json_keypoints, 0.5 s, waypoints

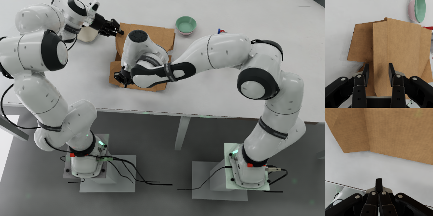R 261 221 89, -6 26 -96, 7 -96 -26, 0. L 555 288 107, 9 -71 -70, -8 -71 70, 38. Camera -313 19 1129, 41 2 -91, 6 -100 1
{"right": {"points": [268.6, 190.1, 204.6, 260.3, 230.7, 91.5, 261.6, 211.2, 86.2]}, "left": {"points": [543.7, 372.8, 190.6, 552.3, 267.5, 126.8, 556.9, 308.2, 86.3]}}

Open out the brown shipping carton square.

{"right": {"points": [269.2, 189.8, 204.3, 260.9, 230.5, 91.3, 262.3, 210.9, 86.0]}, "left": {"points": [549.8, 368.9, 185.4, 560.4, 262.6, 123.4, 564.8, 303.2, 82.0]}}
